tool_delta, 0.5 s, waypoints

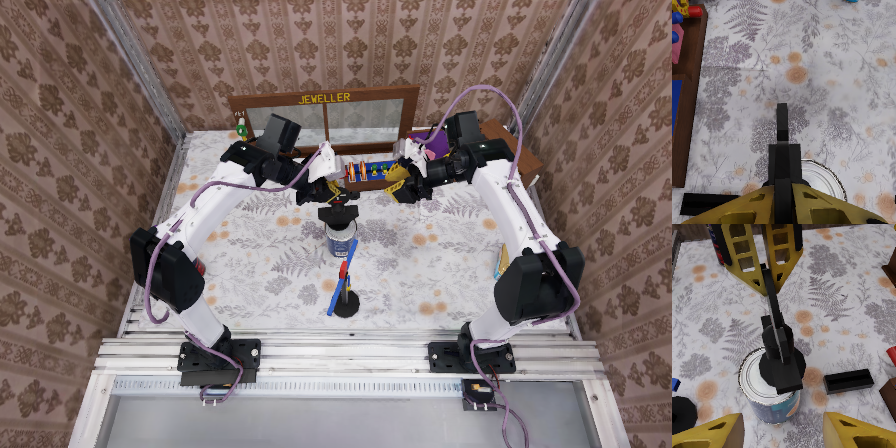R 94 663 487, -86 49 11, 14 1 99, 33. L -30 689 492, 75 65 8, 8 4 -100, 6. Camera 947, -3 86 50, 100 4 0

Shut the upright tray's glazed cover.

R500500500500500500501 L507511496494502499494
